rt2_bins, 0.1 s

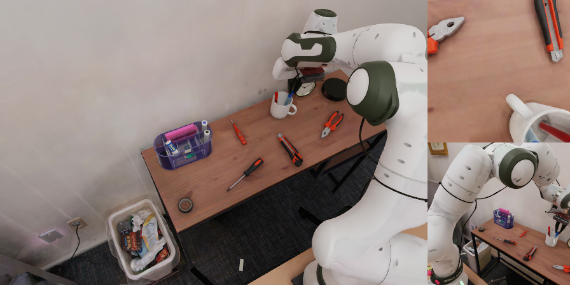R 602 -297 129, -5 8 -99, 24 97 7, 15. Camera 41 357 1031, 47 -25 -85, -47 -88 0

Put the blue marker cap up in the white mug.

0 128 128 128 127 129 126 175
